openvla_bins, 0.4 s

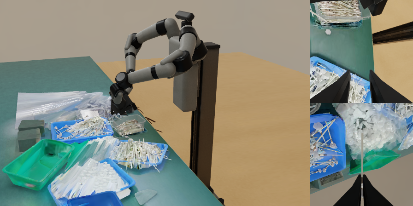R -230 52 1814, -43 85 -29, 43 -9 -90, 3. L -137 47 1724, 34 48 81, 80 -60 2, 26. Base. Camera 833, 0 -94 -34

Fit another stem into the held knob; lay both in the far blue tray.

72 127 144 116 211 114 0 131 128 128 130 129 127 79 128 128 128
